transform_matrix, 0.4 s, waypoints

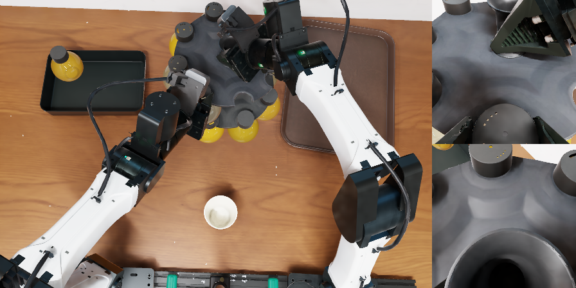R 484 5 231, 45 62 -65, 82 -57 3, 38. L 379 57 235, 81 -41 -41, -45 -89 1, 42. Camera 37 26 905, 33 0 -94, 3 -100 2
right matrix: 0.354 0.820 0.449 0.484 0.543 -0.571 0.615 0.005 0.762 0.026 -0.648 0.231; gripper: 0.038
left matrix: 0.371 -0.449 0.813 0.379 -0.177 -0.893 -0.413 0.057 0.911 0.009 -0.411 0.235; gripper: 0.042

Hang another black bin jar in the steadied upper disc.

right matrix: 0.353 0.818 0.455 0.483 0.540 -0.575 0.614 0.005 0.764 0.029 -0.645 0.231; gripper: 0.032
left matrix: 0.369 -0.458 0.809 0.381 -0.184 -0.889 -0.419 0.056 0.911 0.006 -0.413 0.235; gripper: 0.039
